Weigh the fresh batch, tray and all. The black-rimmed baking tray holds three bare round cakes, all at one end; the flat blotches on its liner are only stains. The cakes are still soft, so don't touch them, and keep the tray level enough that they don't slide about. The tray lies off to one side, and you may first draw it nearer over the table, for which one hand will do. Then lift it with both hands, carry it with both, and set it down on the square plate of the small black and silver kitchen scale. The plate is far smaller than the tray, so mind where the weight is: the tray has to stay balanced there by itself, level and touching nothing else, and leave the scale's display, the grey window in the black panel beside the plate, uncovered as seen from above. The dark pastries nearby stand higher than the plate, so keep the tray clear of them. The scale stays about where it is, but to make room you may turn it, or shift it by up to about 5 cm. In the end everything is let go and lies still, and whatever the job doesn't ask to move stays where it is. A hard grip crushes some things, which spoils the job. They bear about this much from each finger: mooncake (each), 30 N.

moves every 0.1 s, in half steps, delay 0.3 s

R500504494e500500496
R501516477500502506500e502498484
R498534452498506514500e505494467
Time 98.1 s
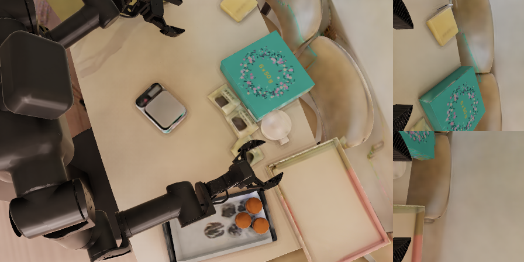C575 R574810313585526545547500412106e441773252 L501815437580559506508500400105e384773383

R496544429497508518500e505490450
R492552415497508523500e509484437
R486562401495510528500e511476427
R478564394493510532500e513470421
R467562391493508534500e513462415
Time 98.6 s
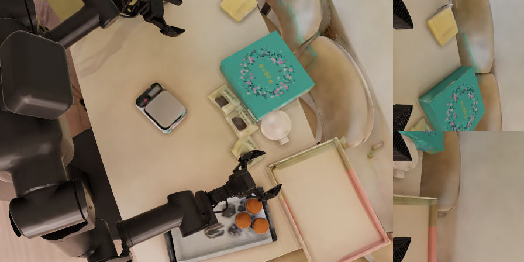C575 R574819300584537541542506409106e443771244 L501815437580559506508500400105e384773383

R458558390490506535500e516454414
R449552391487506538500e517448416
R440544398489504539500e519442421
R435532406489502539500e519436426
R430524411485502537500e521434433
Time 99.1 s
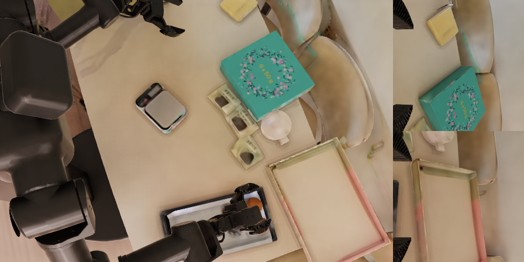C575 R565835273570564531531512406106e446761224 L501815437580559506508500400105e384773383

R430512424486500533500e521436444
R430506435487498531500e520438452
R437500444489496528500e518444462
R448496457491496522500e516454472
R459496468493498517500e512466481
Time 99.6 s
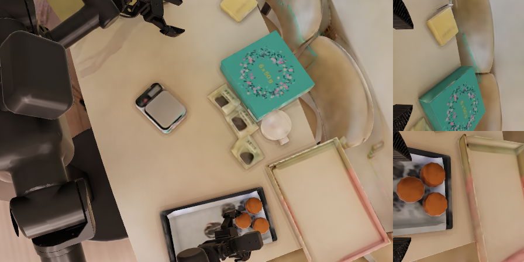C575 R547840252546586522525512404106e451746208 L501815437580559506508500400105e384773383

R475496481495498511500e507480488
R488500493e503492497
hold
hold
hold
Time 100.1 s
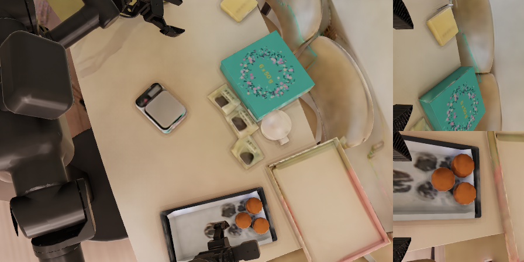C575 R539839245534592519525510404106e454738203 L501815437580559506508500400105e384773383

hold
R503510482500502500460
R507520462500502500460
R513542458498502499460
R516558466498502499460
R508540486502502501462
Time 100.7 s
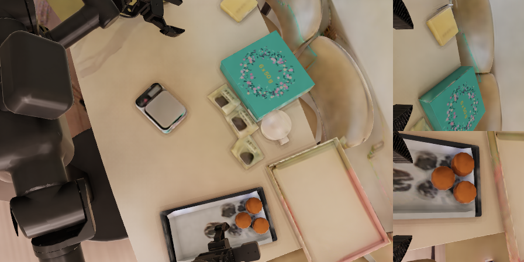C575 R539841242534592519525511404085e455739203 L501815437580559506508500400105e384773383

R512534498500502500472
R518538503500500500485
R513542510502500501495
R511526505
R509520506
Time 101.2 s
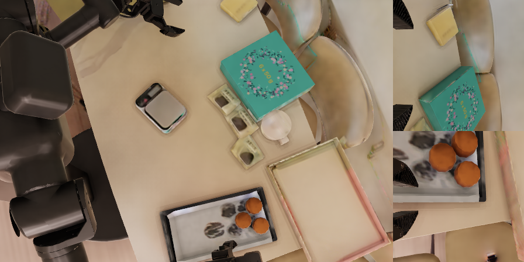C575 R542852238534592518524510403033e457743207 L501815437580559506508500400105e384773383

R509520506
R506520507
R505516504
R505516504
R505512504
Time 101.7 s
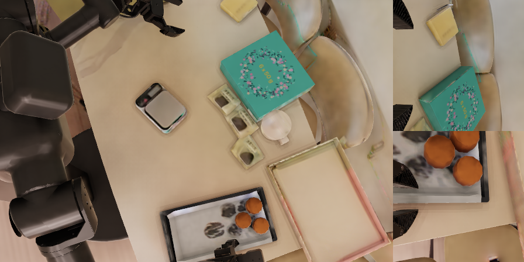C575 R545858239534592518524510403032e460747212 L501815437580559506508500400105e384773383

R505512504
R506512502
R503510503
R501506503500502500468
R499502502500502500468
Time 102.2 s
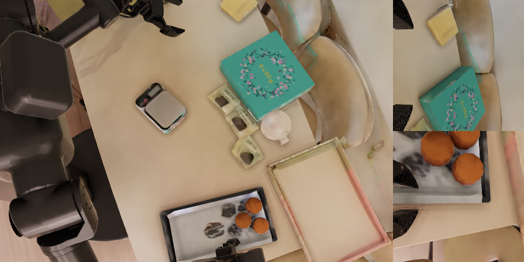C575 R546861239534592518524510403032e461749214 L501815437580559506508500400105e384773383

R499500502500500500478
R499500502500500500492
R501500503500500500492
R501500503500500500492
hold
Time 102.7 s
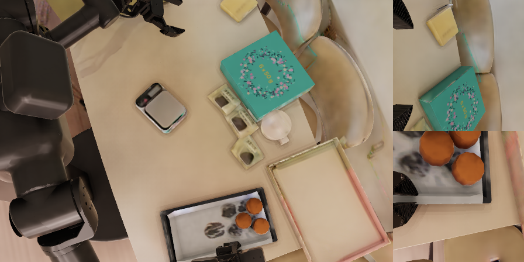C575 R546861239535592518523510403009e461749215 L501815437580559506508500400105e384773382

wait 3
R496500500 L497504486499498502460
R491500501498498499492 L494506472497498503460
R483500504498496499492 L491514447495498507460e477496493
R478500506498494499492 L488518435494494509460e471496492
R478500506498494499492 L487518426494496509462
R475500514497494501492 L487518426493496508472
R470500520497492501492 L487518426493496508484
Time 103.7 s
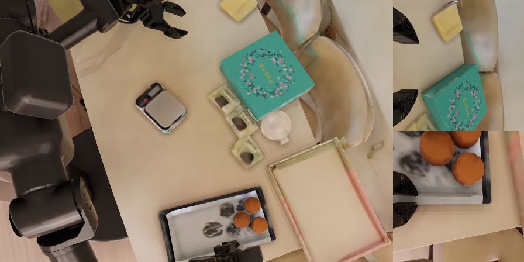C575 R544861240535592517525509404009e459749214 L499817429578563508512497401060e382773380

R467500528498492499492 L487518426492496510495e482496486
R478500517 L492510451495498507500e481494510
R479500524502494501492 L491510453498498506500
R476500533501492503492 L488516439495496507500
R469500544500492500492 L488522419492496510500e491498475
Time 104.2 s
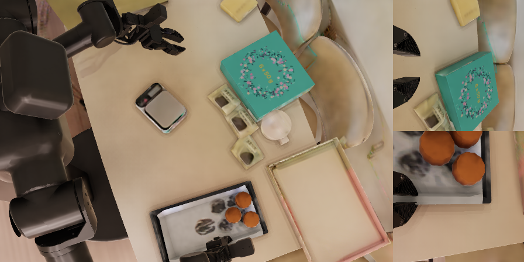C575 R538861245535592517531506405008e456749212 L497821413573568507516493402032e378773374

R479500530 L491512453495496507500e488496502
R480500533502494501492 L492510451496498505500
R478500538502494501492 L489516443495496507500
R473500550502492501492 L487522421492496510500
R482500534 L492512451495498507500e493498495
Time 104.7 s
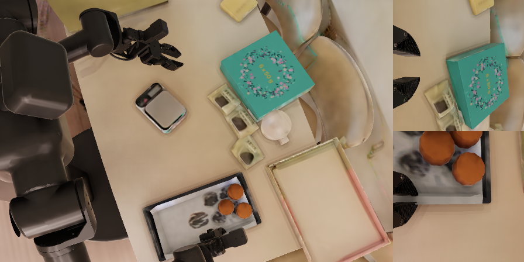C575 R533861252534592518535506407008e454749212 L494824401568573508521491403032e376773371

R483500532502494501492 L493510449496498505500e491498501
R480500537 L490516446497496507500
R475500550502494501492 L489520420491496507500
R481500536 L493514449493496506500
R482500534500496500492 L489516452495496507500
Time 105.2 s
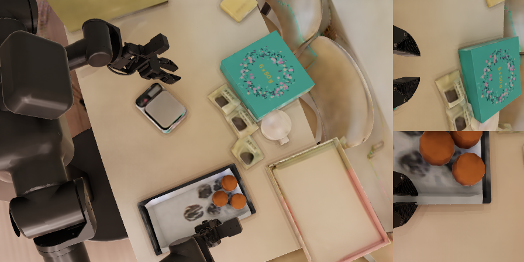C575 R529861260533592520539506408008e453751212 L492829386563577507526488404032e376772366

R482500540500496500492 L490518440494496509500e497500503
R474500554502494501492 L488522424493496508500
R483500536 L492516456496498505500
R485500533 L493516449495498507500e502500501
R480500537499496502492 L492520441494494509500e504502506
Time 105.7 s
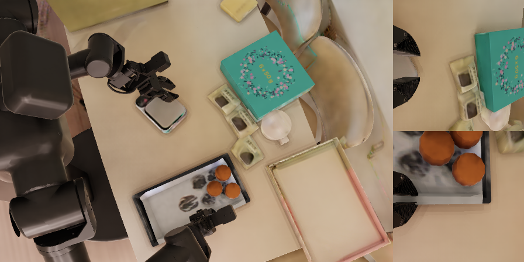C575 R524861270532592521542506410008e451753215 L490833371558581506531485406032e375772363

R474500552 L492522425493496508500
R481500536 L495516455496498505500
R482500534 L494516450495498507500e507502503
R480500539502498501492 L492522441494496509500e510504506
R472500553 L495524427493496508500
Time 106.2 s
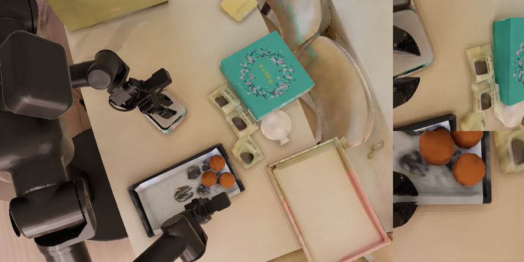C575 R520861278531593522544506411008e451756218 L488837358553584504536482408032e376772362

R479500537 L497514454496498505500
R485500526 L499514454496498505500e513504505
R486500523500498500492 L501518455496496505500e517506511
R484500528 L498520452495498507500
R486500524 L498516462498498506500
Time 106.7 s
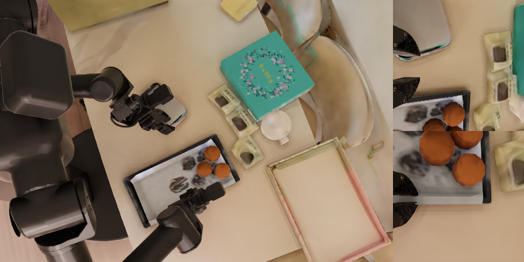C575 R517862285531592522545506411008e449759220 L486841345548588503541480411032e378772361

R491500518 L500510468
R492500514 L501508477497500501500e513504521
R493500512 L501506481497500503500e515506526
R492500510 L504508491
R493500508 L503506486499500502500
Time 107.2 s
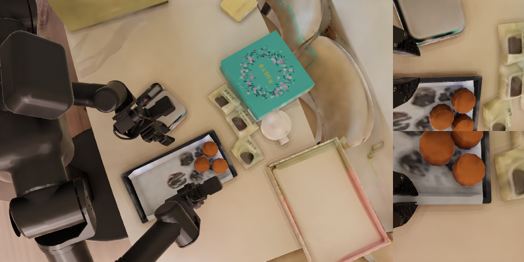C575 R515862290531592522545506411008e449760222 L486845336544590500544479413032e381773361

R494500509 L502508486
R494500509 L504506484499498502500e517506528
R494500510 L502506486e520506536
R494500509 L504504495
R495500507 L502502494
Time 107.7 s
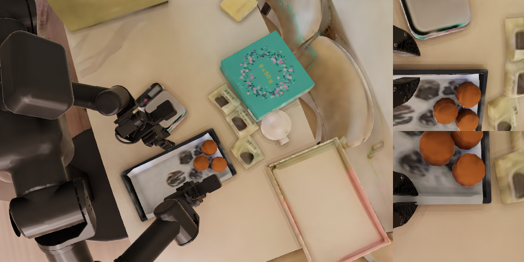C575 R514862291531592522545506411008e448761223 L486847332542591500545479413032e384774364

R497500503 Le504502510
R497500503 Le504500512
R497500503
hold
hold
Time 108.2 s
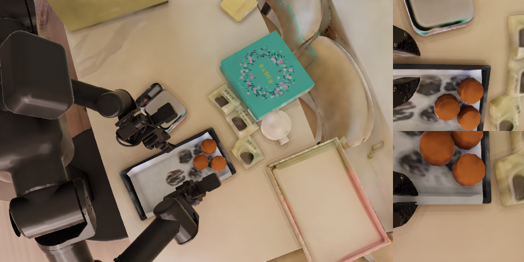C575 R514862292531592522545506411008e448761223 L486847332542591500545479413032e386775368

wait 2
L510512502
L517526505
L522536505
L520536504e537504530
L516530502e537502537
L511520505
